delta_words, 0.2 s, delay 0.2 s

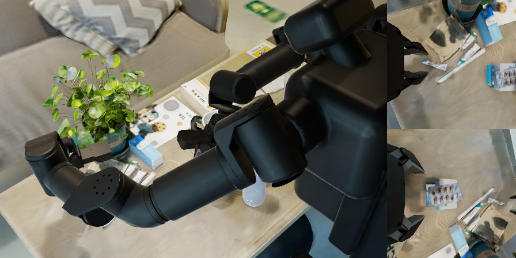R 29 1111 898, -31 94 -13, -36 0 93, 102. L -306 1102 816, 15 99 6, 36 1 -93, 46. Camera 1164, 0 71 70, 100 0 0

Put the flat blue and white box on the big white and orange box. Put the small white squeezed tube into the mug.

R down 1 near 1 close 1 L left 11 down 3 near 1 tipaway 0 open 1
